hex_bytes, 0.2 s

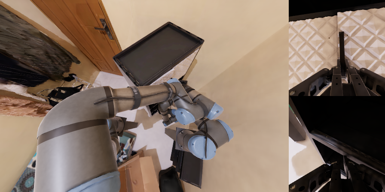R 90 1292 211, -67 70 23, 35 3 94, 11. L 147 534 290, -42 46 78, -88 0 -48, 12. Camera 1598, -9 94 33, 100 10 0

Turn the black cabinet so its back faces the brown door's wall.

8227FB81F7F57EF806E2180281E80B8067FC806FFF
